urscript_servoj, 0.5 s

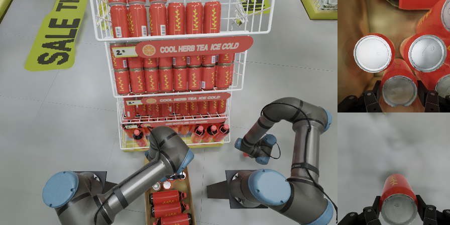R joints -118 -189 -99 17 89 -88, 286 -668 144, -1 0 -100, 87 -50 0, 64. L joints -142 -193 -88 12 90 122, 168 -73 107, 0 0 -100, -10 100 0, 64. Camera -28 -9 1564, 42 -1 -91, -1 -100 0
servoj([-2.0524, -3.2920, -1.7304, 0.2901, 1.5486, -1.5305]) # right
rq_move(68) # right
servoj([-2.4847, -3.3620, -1.5360, 0.2130, 1.5765, 2.1258]) # left
rq_move(67) # left

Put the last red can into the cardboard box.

servoj([-2.0541, -3.2780, -1.7396, 0.2905, 1.5486, -1.5306]) # right
rq_move(123) # right
servoj([-2.4847, -3.3524, -1.5477, 0.2153, 1.5765, 2.1258]) # left
rq_move(24) # left
